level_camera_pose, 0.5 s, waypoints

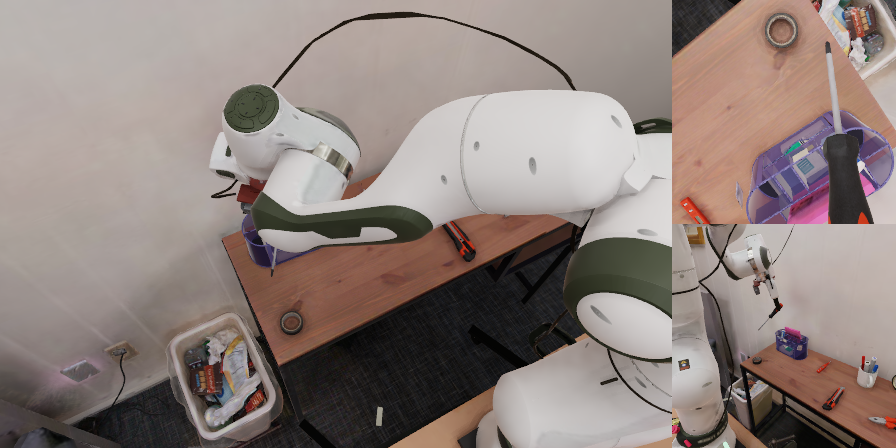R -100 733 518, 2 97 24, -98 -3 21, 26. Camera 1031, 0 85 53, 100 0 0
R475683380502597524402497521026

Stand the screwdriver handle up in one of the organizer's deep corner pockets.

R459679386506589546400503506000
